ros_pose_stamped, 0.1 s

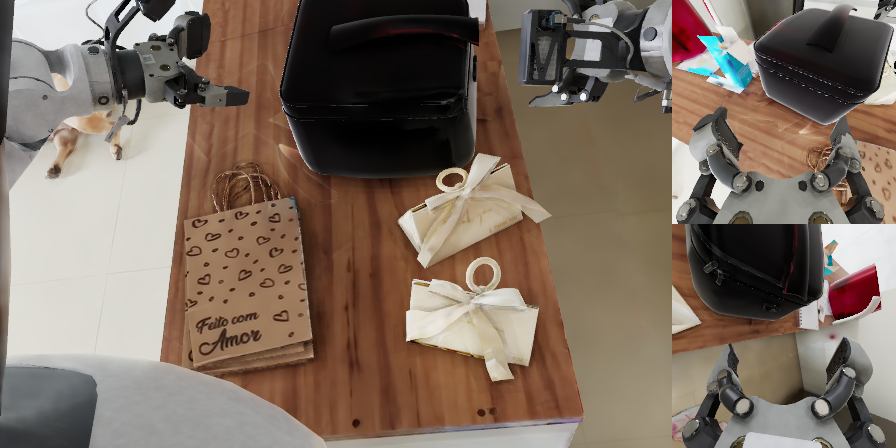R 602 -266 140, 50 73 -48, 73 -6 68, 120. L 606 91 132, 49 -80 -35, -85 -52 0, 120. Camera -7 -202 703, 54 20 -82, 11 -98 -16
right_pose: {position: {x: 0.6021, y: -0.2663, z: 0.1402}, orientation: {x: -0.518, y: -0.686, z: -0.511, w: 0.024}}
right_gripper: {position: 0.1201}
left_pose: {position: {x: 0.6056, y: 0.0914, z: 0.1318}, orientation: {x: 0.716, y: -0.402, z: 0.499, w: 0.278}}
left_gripper: {position: 0.1198}

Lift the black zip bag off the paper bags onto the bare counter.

finished: true
